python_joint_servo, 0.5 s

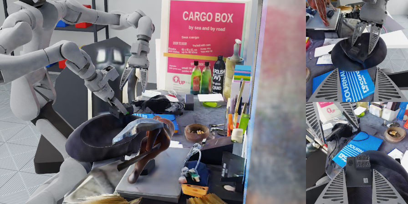R joints -58 -75 -11 -137 75 -64 13, 413 -113 149, 27 54 -80, 82 -56 -10, 77. L joints 12 58 57 -121 -35 50 -61, 437 12 200, -3 -62 -79, -100 3 2, 102. Camera 976 -1603 836, -24 89 -38, 97 26 0
right.servo_j([-1.014, -1.308, -0.198, -2.385, 1.315, -1.122, 0.227])
right.gripper.move(0.077)
left.servo_j([0.206, 1.017, 0.989, -2.106, -0.602, 0.877, -1.065])
left.gripper.move(0.102)

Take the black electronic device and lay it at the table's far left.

right.servo_j([-0.632, -1.234, -0.559, -2.318, 0.877, -1.057, 0.711])
right.gripper.move(0.066)
left.servo_j([0.211, 0.998, 1.004, -2.101, -0.605, 0.876, -1.036])
